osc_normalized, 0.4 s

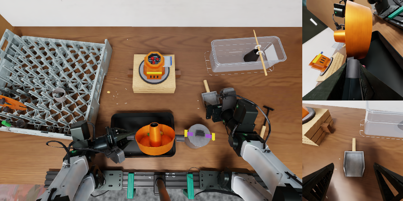R 313 -236 69, 77 16 -62, 20 -98 0, 89. L 163 115 92, 30 -93 -19, -72 -9 -69, 24. Camera 64 35 789, 33 1 -94, 1 -100 0

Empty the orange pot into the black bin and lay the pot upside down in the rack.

[0.000, 0.000, 0.000, 0.000, 0.000, 0.000, -1.00, 0.002, 0.001, 0.002, -0.008, 0.000, -0.001, 1.00]
